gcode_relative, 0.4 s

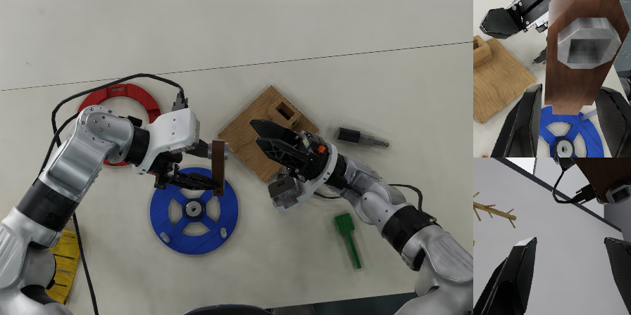R 324 -51 153, 36 83 42, -68 -7 73, 52. L 279 13 139, -20 -84 -50, -97 9 24, 39. Camera 87 -5 919, 26 -2 -97, -6 -100 0

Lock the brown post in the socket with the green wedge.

T1 G91 G1 X13.2 Y-18.3 Z-6.0 A12.6 B19.4 C1.6 S52.8
T2 G91 G1 X0.0 Y0.0 Z0.0 A0.0 B0.0 C0.0 S0.0
